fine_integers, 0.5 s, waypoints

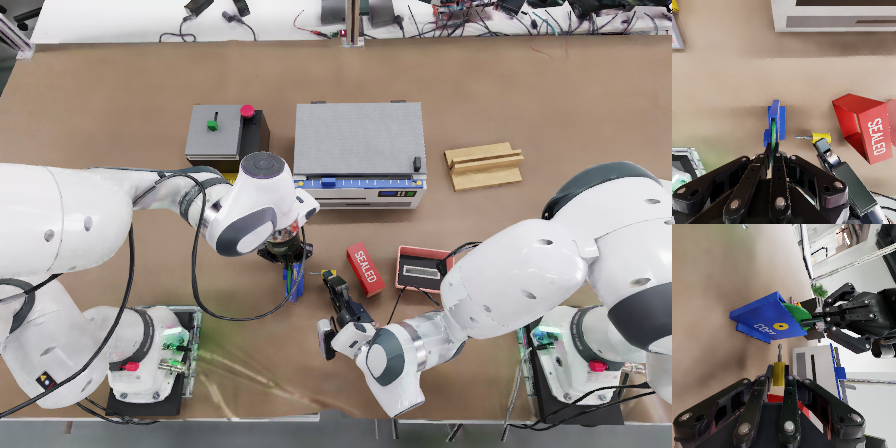R 136 72 72, 79 45 -42, 48 0 88, 19. L 161 166 118, -25 2 -97, -3 -100 -1, 4. Camera -14 35 938, 32 2 -95, 0 -100 -2
13615,7244,7179,14100,18728,13693,1911,16076,16642,11755,-30978,435,3987,380

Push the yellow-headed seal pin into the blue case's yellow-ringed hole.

13453,7984,7178,14090,18653,14058,29,16082,16652,11768,-30987,409,3970,0
